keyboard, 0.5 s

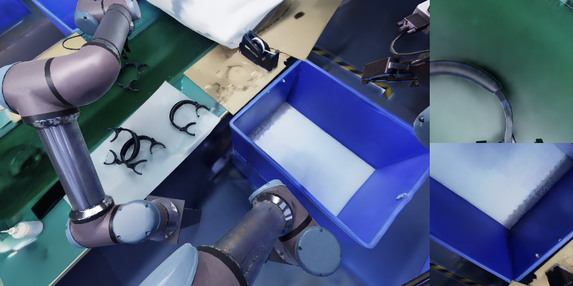R 342 364 267, 8 88 47, -99 0 17, 87. L -510 710 761, -1 100 -1, 14 1 99, 41. Camera 798, -8 94 34, 100 8 0

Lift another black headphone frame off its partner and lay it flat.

L> a1 f1
